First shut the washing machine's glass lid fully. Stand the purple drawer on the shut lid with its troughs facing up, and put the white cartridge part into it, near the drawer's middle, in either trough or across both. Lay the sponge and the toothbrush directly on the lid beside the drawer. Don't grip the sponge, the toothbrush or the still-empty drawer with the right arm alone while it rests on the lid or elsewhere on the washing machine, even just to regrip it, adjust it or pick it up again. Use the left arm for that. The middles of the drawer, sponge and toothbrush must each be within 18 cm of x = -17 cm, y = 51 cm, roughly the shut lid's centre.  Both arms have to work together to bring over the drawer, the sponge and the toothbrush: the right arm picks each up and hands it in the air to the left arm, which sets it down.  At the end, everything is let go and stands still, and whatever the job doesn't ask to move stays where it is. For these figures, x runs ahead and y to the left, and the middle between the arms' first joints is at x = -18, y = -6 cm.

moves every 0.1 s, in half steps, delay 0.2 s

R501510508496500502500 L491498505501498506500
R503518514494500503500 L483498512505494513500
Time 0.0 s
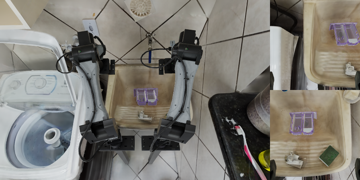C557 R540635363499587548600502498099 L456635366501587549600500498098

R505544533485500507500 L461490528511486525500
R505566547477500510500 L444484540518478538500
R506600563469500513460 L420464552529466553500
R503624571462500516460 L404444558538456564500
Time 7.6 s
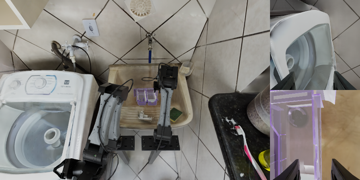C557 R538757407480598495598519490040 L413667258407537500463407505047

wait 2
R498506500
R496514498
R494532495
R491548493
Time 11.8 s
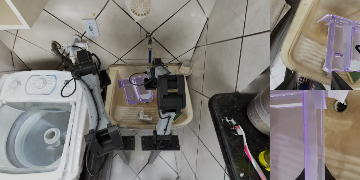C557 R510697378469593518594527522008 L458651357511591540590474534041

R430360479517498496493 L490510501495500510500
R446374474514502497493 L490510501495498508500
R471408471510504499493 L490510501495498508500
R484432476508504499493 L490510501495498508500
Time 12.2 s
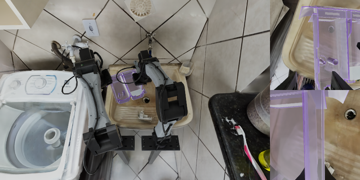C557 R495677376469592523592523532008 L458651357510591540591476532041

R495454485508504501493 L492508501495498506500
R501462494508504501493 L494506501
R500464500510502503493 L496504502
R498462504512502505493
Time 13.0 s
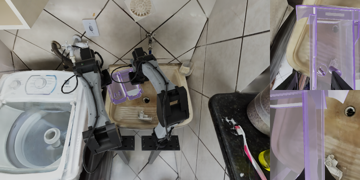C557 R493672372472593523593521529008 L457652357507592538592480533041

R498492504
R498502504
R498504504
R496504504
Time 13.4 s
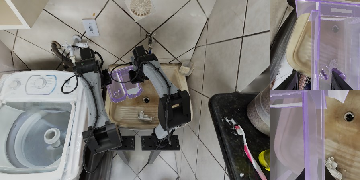C557 R493668372471592527593521530008 L457652357507592538592480533041

R498504504
R498504502
R498504500
R498504498
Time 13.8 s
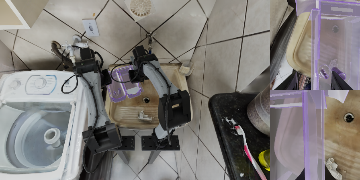C557 R493668373470591528593521530008 L457652357507592538592480533041

R498506498
R500506498
R500506498
R500506498
R500506498
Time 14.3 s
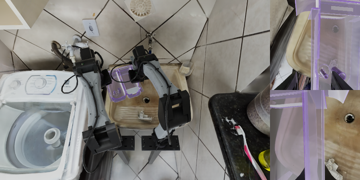C557 R493668373470591527593522531008 L457652357507592538592480533041

R500506498
R500506498
R500506498
R500504498
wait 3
L502508502502500500500
L503514506
L505530515504502500500
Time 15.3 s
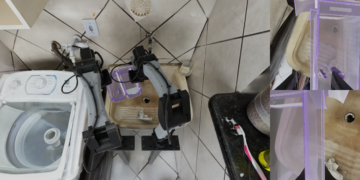C557 R493669373470591527593522530008 L457652358507592538592479533041

L506538521506502503500
L505546529508500503500
L502548534510500503500
L499544534510498505500
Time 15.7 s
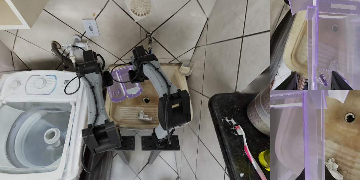C557 R493669373470591527593522530008 L459659360509592537592479532041

L495538532510496505500
L493526525508496505500
L490518521506496505500
L491510513504496504500
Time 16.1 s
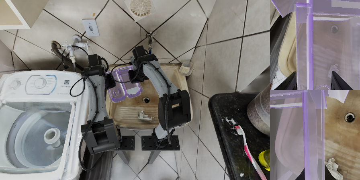C557 R493669373470591527593522530008 L460666363509592539592477531041

L491508507501498506500
L492506501
L492506499
L490506499
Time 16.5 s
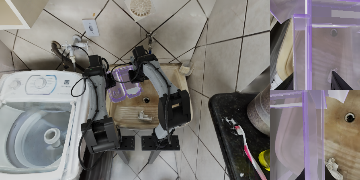C557 R493669373470591527593522530008 L460667365509591541592477531041

L492506497
L492506497500498504460
L494504497500498502460
L498502500500500500482
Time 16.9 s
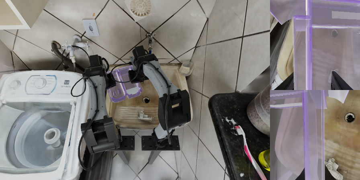C557 R493669373470591527593522530008 L459667365507591541592478531019

L504496500502502498492
L504496500502502498492
L504496500502502498492
L504496500
L504496500
L504496500
L504496500
L504498500
L504498500
L504498500
L504498500
L504498500
L504498500
L504498500
L504498502
L504498502
L504498502
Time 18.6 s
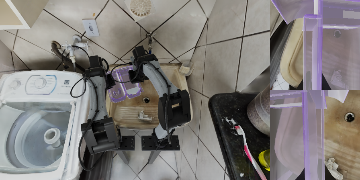C557 R493669373470592527593522530008 L458668365505591541592480533009

L504498502
L504498502
L504498502
L504498502
L504498502
L504498502
L504498500
L504498502
R500500502500500500540 L504498502
R500500502500500500540
R502500502500500498528
R508500505 L486500499498492504492
R508500505 L484500498498490504492
R508500505 L484500498498490504492
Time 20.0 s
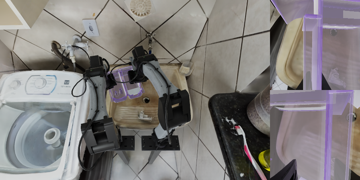C557 R492669372469591526592523531047 L460668365510591541593477528009

R506500505 L486500499498492504492
R508494501 L488500499497494506492
R510488499 L488500499497494506492
R517472492 L490500499500496504492
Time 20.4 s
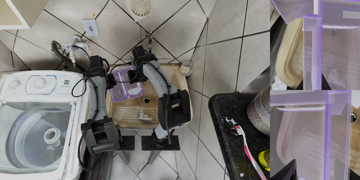C557 R492668373469591527592522531047 L460668365509591541593477530009

R520458486 L492498499
R534438479500504498500 L490486501502498502492
R547424473500506498500 L486474501506498503492
R572414465506516499500 L474442499512496505492
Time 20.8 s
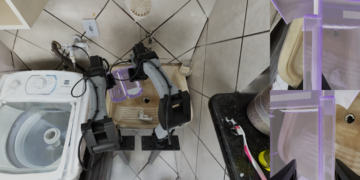C557 R493662373469591528593522530047 L459668365507591541592479532009

R588408461508524499500 L466420495517496506492
R613410455514540499500 L456384479525496511492
R641414454517554496500 L439358466530490517492
R680426446520576486500 L410358453528476525492
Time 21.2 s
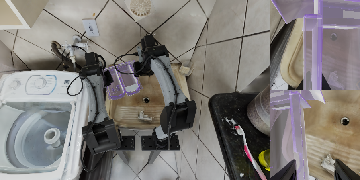C557 R500645370464586537593527526048 L457656365509587548592474529009

R717440444519596472500 L381368446523462533492
R730456431514612465500 L350408450511446529492
R664448412518592484500 L384448454499460512492
R632444407519586494500 L377500461486458495492
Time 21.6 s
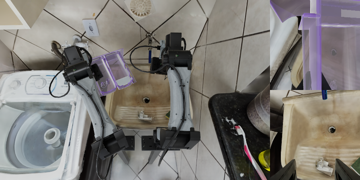C557 R529631362488579560597522490049 L440632358488578562588479543009

R624444408518590498500 L359532467482452482492
R611452413514590505500 L351550459482448476492
R607464418511592511500 L350554450487448473492
R603470416508596517482 L360552433493448473492
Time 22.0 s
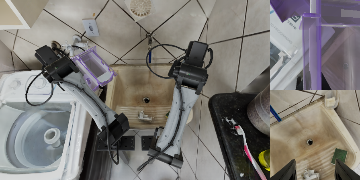C557 R549620347521570568584523450049 L416634350475584549569480569009

R597478415508596521482 L365550424497450474492
R590482411510596523491 L371552420502454478492
R582486402512598521500 L373554423506458483492
R569488393514598518500 L369556426511464491492
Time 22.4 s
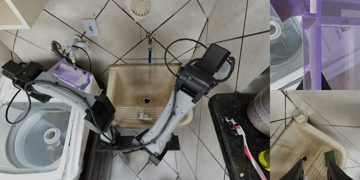C557 R566613333548569554547532418031 L391643335473590534540478589009

R560490386514598516500 L360554429514470499492
R551494379515598512500 L355552429517474508492
R543498376515600510500 L351552428518478516492
R533504373514600505500 L357554423518482520492
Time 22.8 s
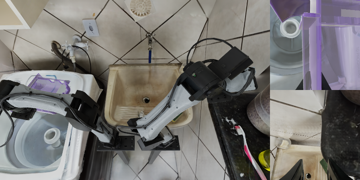C557 R577610315565570530498541409031 L369653319471591529516475596009

R525504370512600503500 L362554417518484524492
R520510367510602503500 L381552421514488524492
R516514365508602503500 L397550429512492523492
R513522369504602504500 L424546454510498521492
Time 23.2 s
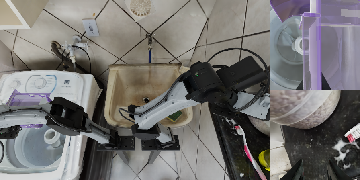C557 R582610295571570499453546425031 L350665301461588527502471596009

R511528370499600506500 L442548474510502517492
R507528388495590506500 L466546497509506511492
R502528398491582505500 L481550508507508507492
R498520421492562501500 L490544515508510505492
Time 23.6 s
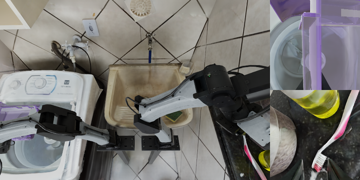C557 R584613277560573468422545456031 L341670292453584526498470595009

R494514437492550501500 L494536516508510503492
R492502459492532497500 L497528514506508501532
R495500473492522497500 L501526514504508498532
R498502482494514499500 L503526512504508498524
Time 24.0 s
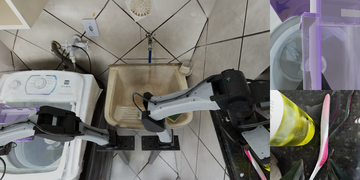C557 R585616268549574453413542475031 L339673293451583528500468595016

R498504484494510499500 L505528511502506496500
R499504486496508500500 L507530511502506496500
R499504488496508500500 L509530511503506494500
R499502490496506500500 L509526509503506494500
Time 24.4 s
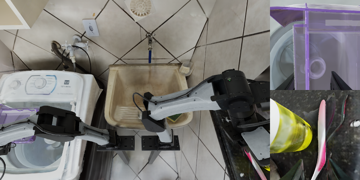C557 R584616267548573451412542477031 L338673293450582528501468595040

R499500492 L503516506502506496500
R501500494 L506506501
R498498498 L510498497
L523474490
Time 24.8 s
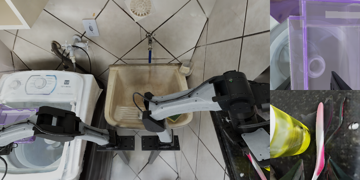C557 R584616266546572449412542479031 L339675294452582531503467594040

L534454485498500498500
L560422486494500499500
L579388490488502503500
L608362505479506506500
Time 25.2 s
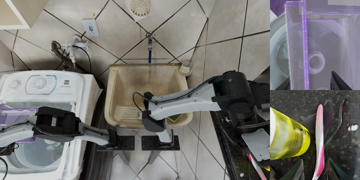C557 R584616266547572448412542479031 L343676293456584532503466594040

L631362515471508505500
L657384520462508502500
L678414528456510496500
L684454531455514489500
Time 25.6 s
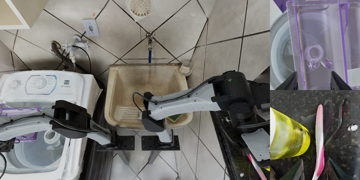C557 R584616266547572448412542479031 L358654296451584525509476597040

L676476530455516485500
L655510542462524480527
L639532555466530476527
L625562571473538471514
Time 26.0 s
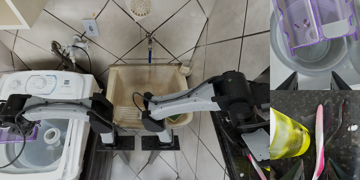C557 R584616266547572448412542479031 L384647306456588516522494597053

L618576585475544467500
L622582587475548465500
L626580583475548467500
L640578565473548467500
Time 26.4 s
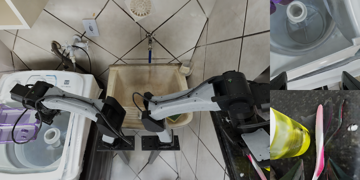C557 R584616266547572448412542479031 L404660324477596516550498587066

L648576547469550469500
L650574529466552474500
L649574517466552478500
L641574517472552483500
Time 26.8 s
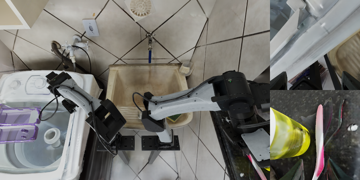C557 R584616266547572448412542479031 L429674338500600508577495564066

L630574521479550486500
L622578541491546487500
L623582557502544484500
L632584562510540479500
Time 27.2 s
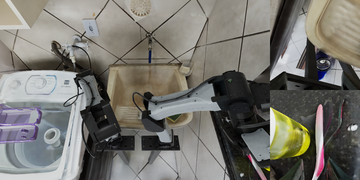C557 R584616266546572448412542479031 L453688342510599493594493533066

L640582563517540476500
L648578543517538474500
L652572530515538471500
L634560512513532473500
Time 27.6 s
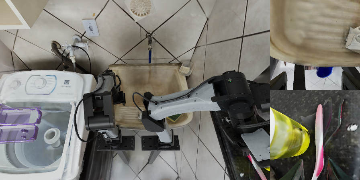C557 R584616266546572448412542479031 L476703349519598491598481505066

L616548504509528475500
L582530500508516481500
L559518498505510486500
L530508497503502492500
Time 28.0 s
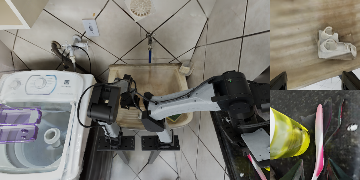C557 R584616266546572448412542479031 L497712349530595490594469483066

L514502497
L502500496
L499500492494496501500
L499500490494496503500
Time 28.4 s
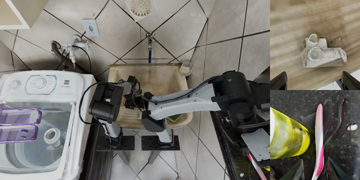C557 R584616266546572449412542479031 L501713350534594493592466480066

L497500490494496503500
L497500490494498503500
L497498492
L497498494
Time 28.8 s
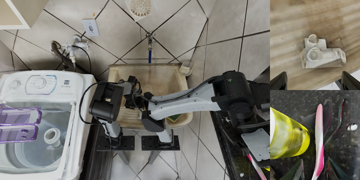C557 R584616266546572449412542479031 L501713349534594492592466481066

hold
hold
L499498506
L501498506
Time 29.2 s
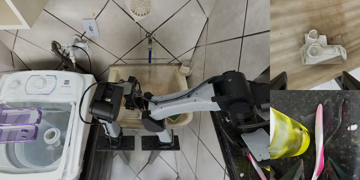C557 R584616266546572449412542479031 L500714348533594490592466483066

L501498508
L501498506
L499500506
hold
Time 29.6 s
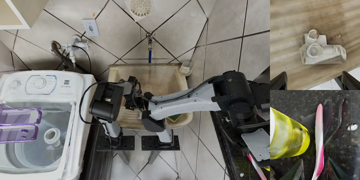C557 R584616266546572449412542479031 L501713348533594490592466482066

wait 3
R502506498500502502500 L500508500502500496500
R504514496499502506500 L500514500503500494500
R507524493499502508500 L505532494503500492500
R509536489499502512500 L508550485501500490500
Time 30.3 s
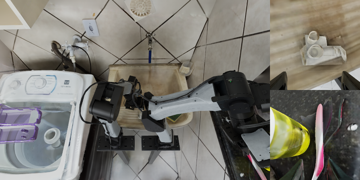C557 R584616266546572449411542479031 L501713349533594491592466482066

R514536483497500508500 L514562481501500488500
R518530480 L522564486503500488500
R520522478 L526554497505500488500
R520514482496498496500 L530548499505500490500
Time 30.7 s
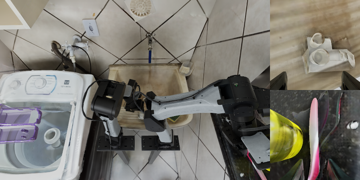C557 R585623264539576448408535481031 L501722347534594491592465482066

R513516487 L526534501505498490500
R513518491 L520524498503498492500
R508520497502496504500 L513512495501498492500
R506520499501496506500 L509508493499498494500
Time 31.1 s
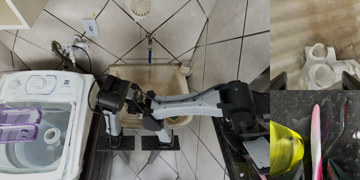C557 R587623261543573446410539481031 L504729347535593493591464481066

R504520502503496506500 L505504488497500494500
R504520502503496508500 L506504484496500496500
R502520502503496508500 L504504484496500496500
R502520502503496508500 L504504484496500496500
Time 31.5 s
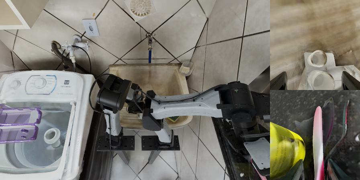C557 R588623261543572446410540481031 L505729348536593494591463481066

R502520502503496506469 L501504486496500496460
R500518502503498508469 L503502490496500498460
R500512502503498506488 L503500494498500498460
R498512502501498506489 L500500496498500500463
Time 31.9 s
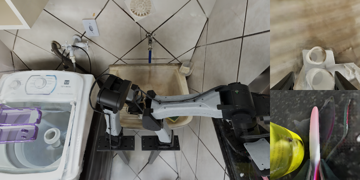C557 R588624261544572447410539480012 L505729347538592493591462481038

R496510504501498506489 L500500496498500500463
R496510504501498506490 L500500498500500500463
R498512504503498506490
R498512502501500506490
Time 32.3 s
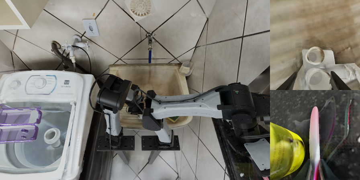C557 R588624261544572447410539480012 L505729347538592493590461482038

R496506504501500506490 L498492498
R494502503 L498484500
R491490505 L493462505500498502490
R487476507 L487442513500494504490
R485466509 L469410531503486510490
R485462509 L451390547506478517490
R483460508 L417376548505466527490
R485458507499502492490 L392374537502458536490
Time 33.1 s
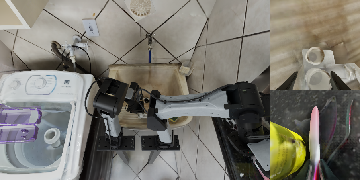C557 R588624261539577449408533480012 L503719349537593495592462485038

R490464503497502490490 L370372513498454542490
R494468501497502488490 L362370494496452544490
R496470500495502487490 L358370471494450544490
R498470498495504485490 L360370457492448543490
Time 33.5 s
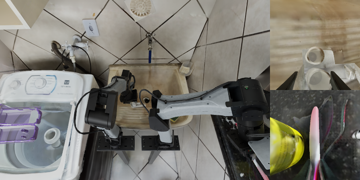C557 R587622262538578450407532480012 L488699357524597506597475506038

R498470496493504485490 L362376454494442540490
R498468496493504485490 L366380458496436536490
R498470496493504485490 L362386472501426530490
R498472496495504487490 L363390486505418527490
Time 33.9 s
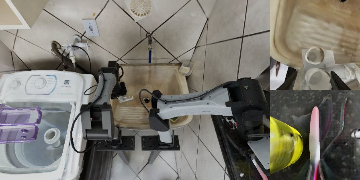C557 R587622262538578450408532479012 L468680355507599511593490534038

R498480496495504491490 L356394495512410523490
R503490494496502496490 L356398497514406520490
R504498496 L350404489516404520490
R502502496 L351404479518402520490
